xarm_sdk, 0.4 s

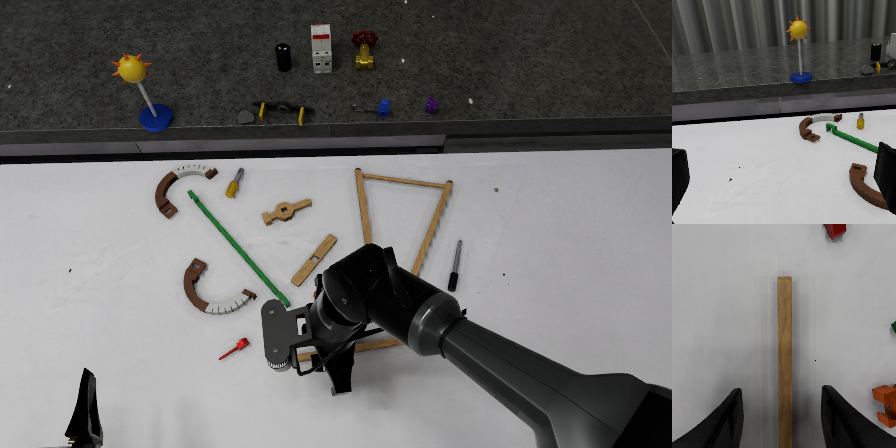R 248 -6 66, -2 26 -97, 99 12 1, 39. L 188 300 189, 100 2 -7, 1 -100 -10, 100. Camera 91 -23 710, 48 -2 -88, -5 -100 0
right.set_servo_cartesian([247.7, -5.7, 66.1, 179.5, -15.1, 97.0])
right.set_gripper_position(330)
left.set_servo_cartesian([187.6, 299.7, 189.5, -127.7, -83.0, -51.3])
left.set_gripper_position(850)

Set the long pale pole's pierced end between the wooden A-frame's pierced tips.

right.set_servo_cartesian([247.9, -3.4, 53.8, 179.7, -15.0, 96.9])
right.set_gripper_position(222)
